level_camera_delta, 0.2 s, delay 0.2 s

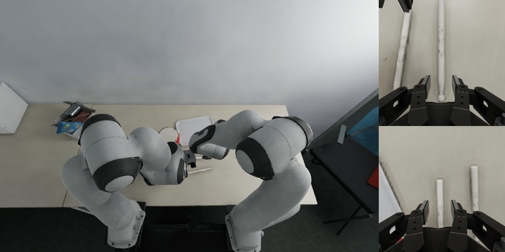R 107 1089 465, -20 98 -1, 5 0 -100, 36. L -4 1091 363, 20 98 4, 21 -1 -98, 36. Camera 1170, 2 86 51, 100 -2 0

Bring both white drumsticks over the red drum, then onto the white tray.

R498503501500500500500 L503503500500500500501
